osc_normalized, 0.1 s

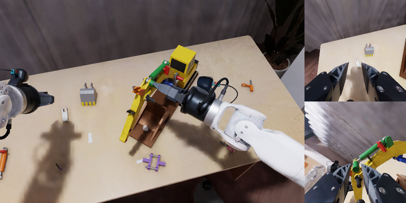R 466 -47 271, 71 70 0, 42 -43 -80, 27. L 556 308 204, 59 -12 -80, -23 -97 -3, 32. Camera 84 62 819, 52 -12 -84, -23 -97 0

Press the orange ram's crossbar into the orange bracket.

[0.000, 0.000, 0.000, 0.000, 0.000, 0.000, 0.35, -0.027, 0.072, -0.034, -0.009, 0.009, 0.018, 0.22]
